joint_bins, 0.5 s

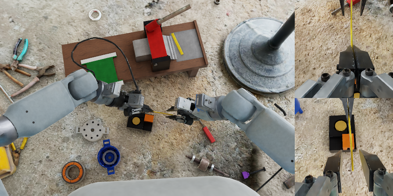R joints -51 42 -16 95 10 -19 -42, 359 -83 158, 14 63 -76, 98 -22 0, 23. L joints 17 -53 56 -74 -25 -4 45, 373 -23 154, -14 -73 -67, -98 19 -1, 2. Camera 104 7 1197, 29 -2 -96, -5 -100 0

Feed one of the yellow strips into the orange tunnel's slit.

128 130 127 126 127 128 128 62 128 128 128 128 128 128 128 0
